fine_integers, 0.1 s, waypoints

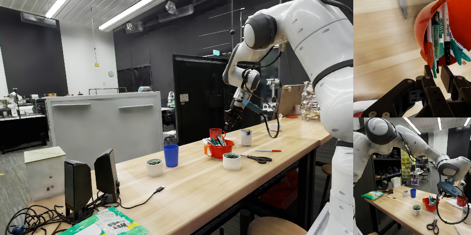R 553 -319 146, 24 37 -90, 12 90 41, 21. Camera -23 545 351, 76 -64 -13, -65 -76 -5
55265,-31931,14573,2532,28622,5913,2052

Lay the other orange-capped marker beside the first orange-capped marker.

55787,-30792,12050,3051,28618,5866,2103
